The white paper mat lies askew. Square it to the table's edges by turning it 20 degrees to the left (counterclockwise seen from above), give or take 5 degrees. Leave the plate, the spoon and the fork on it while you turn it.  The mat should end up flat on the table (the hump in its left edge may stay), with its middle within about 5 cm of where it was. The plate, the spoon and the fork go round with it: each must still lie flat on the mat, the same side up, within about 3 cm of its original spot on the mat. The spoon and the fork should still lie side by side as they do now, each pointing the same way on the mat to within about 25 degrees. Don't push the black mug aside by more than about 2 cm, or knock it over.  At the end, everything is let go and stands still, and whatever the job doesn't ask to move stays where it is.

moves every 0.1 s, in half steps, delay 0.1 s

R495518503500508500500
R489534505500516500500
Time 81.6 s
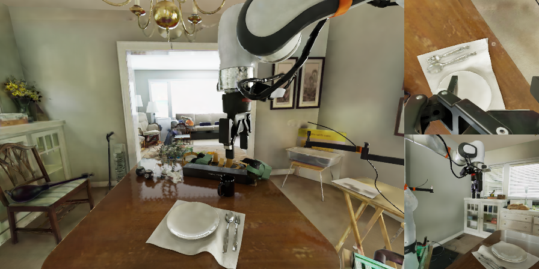C511 R528537360506600500440504420088e627461298

R478562512500530502494
R469580516503538503494
R472572513501534504500
R472576513500536502500
R470578514501540504500
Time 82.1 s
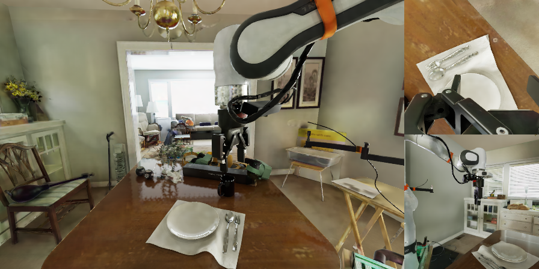C511 R526547362506600500428504430082e623460300

R474564511501536504500
R474572511501538504492
R472578513501542504492
R476566512501536504494
R476574512501538504500
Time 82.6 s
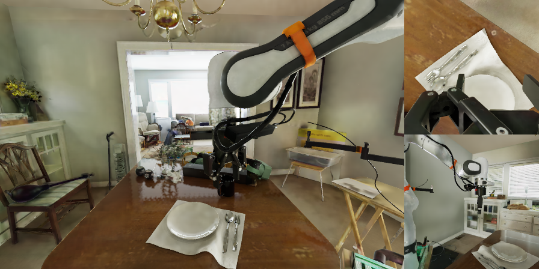C511 R521561364505600499415504448074e617459304

R474580513501540504500
R478566510501534504500
R478574510501538504492
R476580510501542504492
R480568509501536504495
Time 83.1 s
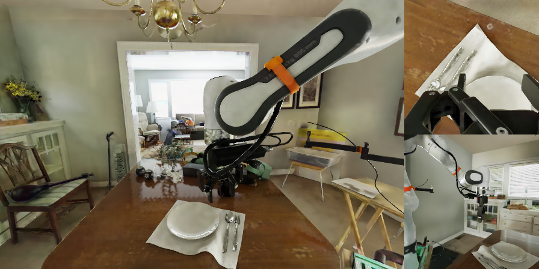C511 R518574366504600499406504467068e609459309

R482576509501536504500
R480580511501540504500
R484568510501534504500
R486576510501536504500
R484582510503540503500
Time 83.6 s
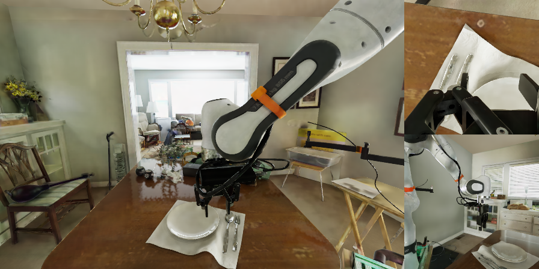C511 R515588367502600498401502488065e601460315

R488570509502534501500
R490572511502534501500
R490566511504532501500
R493562512504530501500
R494552510504524501500
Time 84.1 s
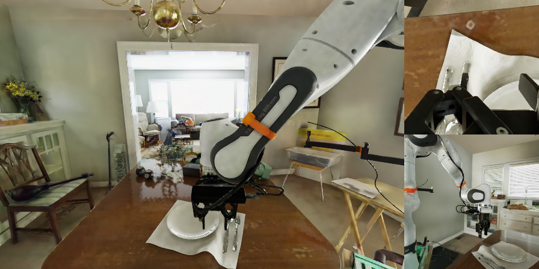C511 R513601367501600498400501510065e593462322

R496544509502522501500
R496536509502518501500
R498530509504516501500
R499524511504514501500
R498522509504512501500
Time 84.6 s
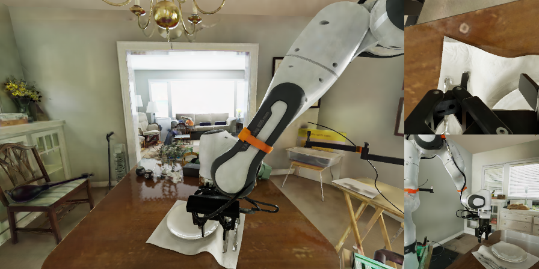C511 R513609367501600498402501521065e588464326

R498518509502510501500
R499518511502510501500
R500518510502510501500
R500516510502508501500
R500510510504506501500
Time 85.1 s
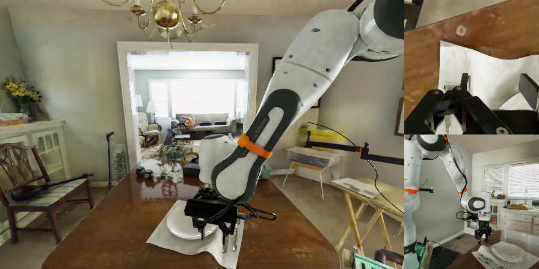C511 R513612367501600498404501526065e586465328

R500506510504504501500
R500502510
R500500510
R500500510
R500500508
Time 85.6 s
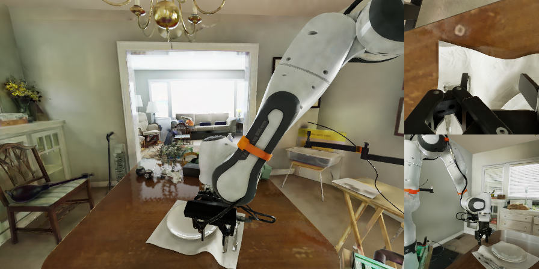C511 R513613368501600499404501528065e586466329

R501502504
hold
hold
hold
hold
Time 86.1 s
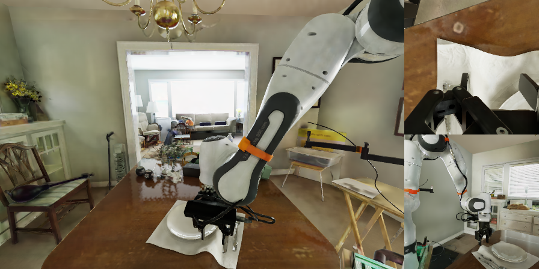C511 R513613368500600500404500529065e585466329

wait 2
R499510496
R497520495
R496532493
R496540493
R494540493
R495534495
R495528495
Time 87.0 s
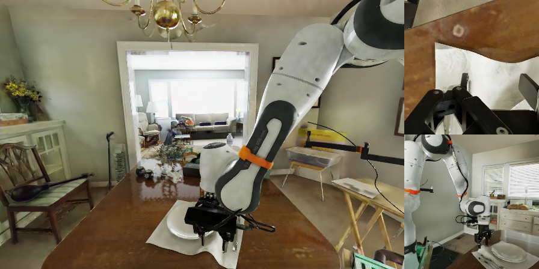C511 R513619368500600500404500528065e583468332

R493522498
R491520498
R491518498
R491516498
R490516500
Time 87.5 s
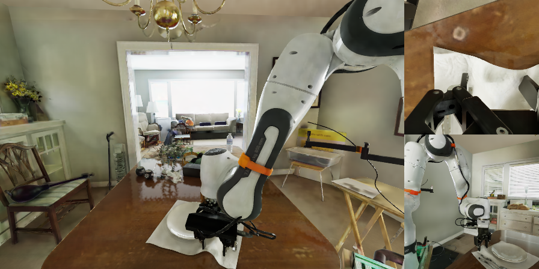C511 R513623367500600500404500529065e580469334

R490510500500500500460
R490506500500500500460
R490502502500500500460
R488500503500500500460
R490500502500500500460
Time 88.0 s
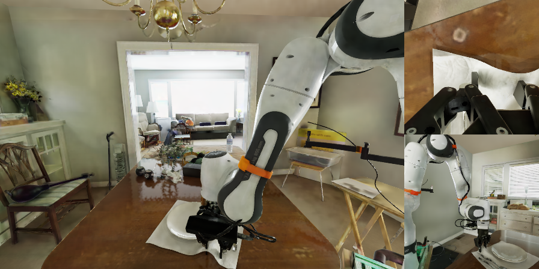C511 R513624367500600500404500529039e579470335

R490500500500500500465
R494502500500500498474
R498502499500500498484
R500502498500500498493
hold
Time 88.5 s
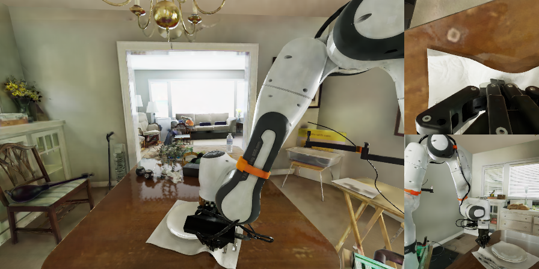C511 R512624367500600500404499529003e578471335

hold
hold
hold
hold
hold
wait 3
